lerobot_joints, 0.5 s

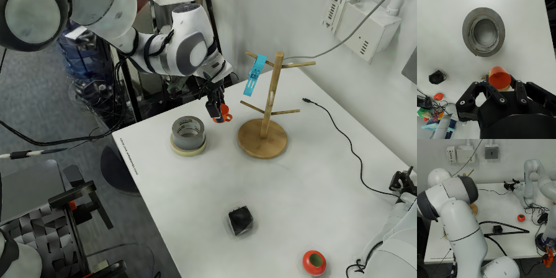R joints 31 40 -12 -103 -14 147 71, 653 191 112, 19 -22 -96, 61 79 -6, 58. Camera 288 -407 865, 29 55 -78, 88 -47 0
{"j1.pos": 31.2, "j2.pos": 40.4, "j3.pos": -12.5, "j4.pos": -102.6, "j5.pos": -14.4, "j6.pos": 147.0, "j7.pos": 71.3, "grip.pos": 67}

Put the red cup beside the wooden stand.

{"j1.pos": 29.9, "j2.pos": 52.6, "j3.pos": -9.3, "j4.pos": -82.7, "j5.pos": -11.1, "j6.pos": 139.7, "j7.pos": 70.7, "grip.pos": 20}
